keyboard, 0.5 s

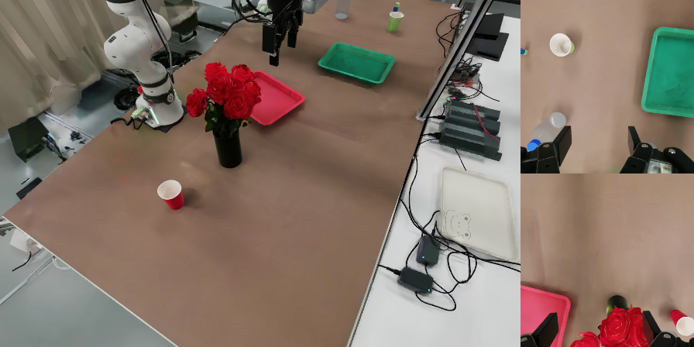R 46 385 644, 1 100 -1, -50 0 -87, 88. L 562 404 1577, -2 100 3, -40 2 -92, 64. Camera 856, -2 80 60, 100 2 0

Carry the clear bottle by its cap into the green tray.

L> a8 f67 w110 k1 e18 l1 x2
